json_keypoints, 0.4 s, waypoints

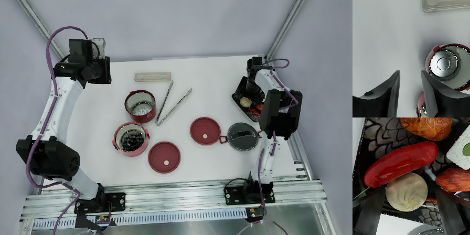R 441 -388 27, 20 -24 -95, -57 -82 9, 79. L 451 261 243, 69 -7 -72, -11 -99 -1, 34. Camera -86 -7 876, 47 -2 -88, -5 -100 -1
{"right": {"points": [416.9, -358.6, 141.2, 468.9, -347.1, 22.8, 412.4, -427.9, 31.5]}, "left": {"points": [368.0, 269.0, 329.3, 448.5, 233.9, 243.1, 454.3, 287.7, 243.5]}}

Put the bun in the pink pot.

{"right": {"points": [415.7, -358.8, 143.2, 467.9, -347.0, 24.9, 411.5, -427.6, 33.3]}, "left": {"points": [368.1, 269.1, 329.3, 448.5, 234.2, 243.1, 454.2, 287.4, 243.5]}}
